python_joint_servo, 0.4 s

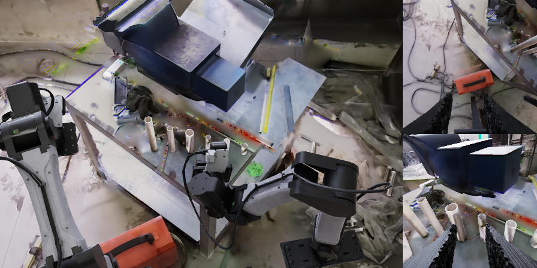R joints 66 99 37 36 64 33, 289 -17 127, 98 -2 -18, -5 -99 -15, 35. L joints 11 76 98 -85 6 11, 268 320 301, 45 0 -89, -2 -100 -1, 37. Camera -249 88 1106, 51 -9 -85, -17 -98 0
right.servo_j([1.148, 1.724, 0.647, 0.621, 1.118, 0.571])
right.gripper.move(0.035)
left.servo_j([0.201, 1.329, 1.711, -1.484, 0.101, 0.192])
left.gripper.move(0.037)

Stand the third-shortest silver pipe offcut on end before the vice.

right.servo_j([1.150, 1.685, 0.624, 0.632, 1.121, 0.569])
right.gripper.move(0.036)
left.gripper.move(0.038)
